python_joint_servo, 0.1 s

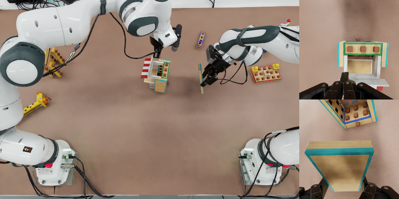R joints 14 9 8 -140 49 131 -93, 369 -253 97, -29 50 -82, 91 -12 -40, 64. L joints -14 40 -49 -83 31 109 34, 455 -8 222, -1 -1 -100, -98 19 1, 1. Camera -89 23 1038, 35 1 -94, 0 -100 -1
right.servo_j([0.238, 0.154, 0.135, -2.436, 0.861, 2.294, -1.628])
right.gripper.move(0.064)
left.servo_j([-0.249, 0.700, -0.859, -1.440, 0.545, 1.897, 0.602])
left.gripper.move(0.001)

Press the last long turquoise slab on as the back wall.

right.servo_j([0.242, 0.144, 0.190, -2.478, 1.103, 2.416, -1.839])
right.gripper.move(0.023)
left.servo_j([-0.299, 0.752, -0.831, -1.399, 0.582, 1.904, 0.577])
left.gripper.move(0.000)
